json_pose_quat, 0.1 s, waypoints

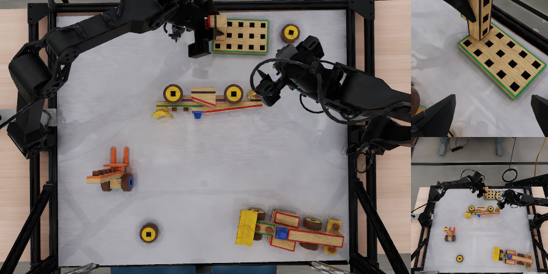R 185 -175 125, 50 45 -74, 69 -72 3, 65. L 293 -52 82, 1 -72 -70, -100 -2 0, 31. Camera 0 -11 858, 0 0 -100, -1 -100 0
{"right": {"position": [0.185, -0.175, 0.125], "rotation": [0.123, -0.863, -0.351, -0.341], "gripper": 0.065}, "left": {"position": [0.293, -0.052, 0.082], "rotation": [0.274, 0.659, -0.643, 0.278], "gripper": 0.031}}

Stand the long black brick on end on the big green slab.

{"right": {"position": [0.186, -0.174, 0.125], "rotation": [0.125, -0.864, -0.351, -0.339]}, "left": {"position": [0.296, -0.050, 0.080], "rotation": [0.280, 0.637, -0.667, 0.266], "gripper": 0.000}}
